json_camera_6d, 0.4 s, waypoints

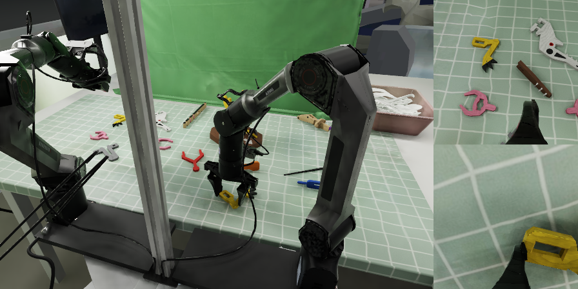R 34 133 734, 0 85 53, 85 28 -44, 64. L -356 -178 840, 14 15 98, 98 11 -16, 38. Camera 531, 0 -84 -54
{"right": {"position": [0.034, 0.133, 0.734], "rotation": [0.520, -0.450, 0.726, 0.854, 0.278, -0.440], "gripper": 0.064}, "left": {"position": [-0.356, -0.178, 0.840], "rotation": [0.132, -0.982, 0.135, 0.981, 0.110, -0.161], "gripper": 0.038}}

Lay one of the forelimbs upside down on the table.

{"right": {"position": [0.034, 0.141, 0.739], "rotation": [0.523, -0.450, 0.724, 0.852, 0.282, -0.441], "gripper": 0.022}, "left": {"position": [-0.356, -0.178, 0.841], "rotation": [0.132, -0.982, 0.134, 0.981, 0.110, -0.161], "gripper": 0.039}}
